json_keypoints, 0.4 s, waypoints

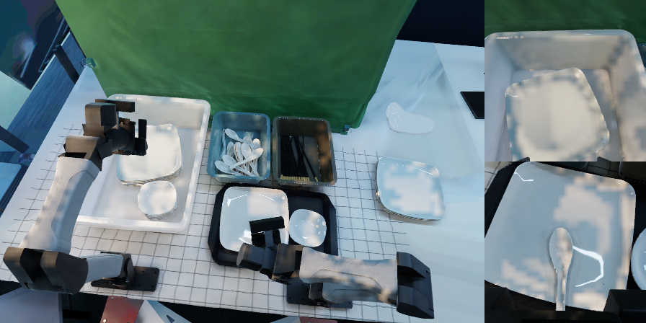R 93 -125 79, 58 13 -80, 24 -97 2, 31. L 338 298 252, 72 0 -70, -2 -100 -1, 73. Camera -112 -47 966, 51 2 -86, 7 -100 3
{"right": {"points": [23.6, -140.6, 175.8, 87.3, -100.8, 78.9, 99.3, -150.1, 79.8]}, "left": {"points": [251.7, 298.8, 336.0, 336.7, 251.9, 251.6, 338.4, 345.0, 252.8]}}

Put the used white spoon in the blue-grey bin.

{"right": {"points": [48.7, -133.0, 126.8, 114.8, -88.2, 33.6, 129.2, -137.8, 34.3]}, "left": {"points": [251.8, 298.8, 336.1, 336.7, 251.9, 251.5, 338.3, 345.0, 252.7]}}
